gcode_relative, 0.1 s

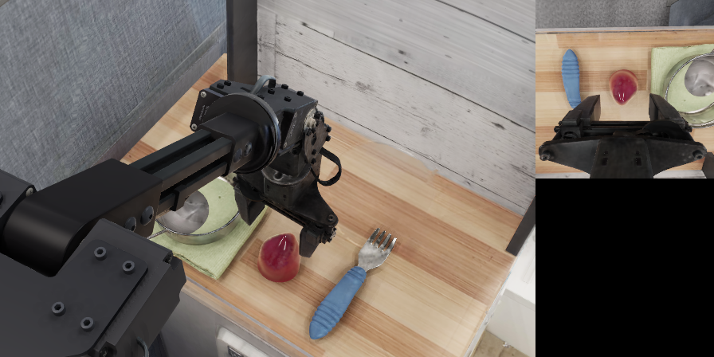R 260 43 66, 1 1 -100, 1 100 1, 51. Camera -18 -132 612, 47 32 -82, 56 -83 0

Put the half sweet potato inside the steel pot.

G91 G1 X-1.5 Y-0.7 Z-8.4 A0.0 B-0.2 C0.1 S51.5
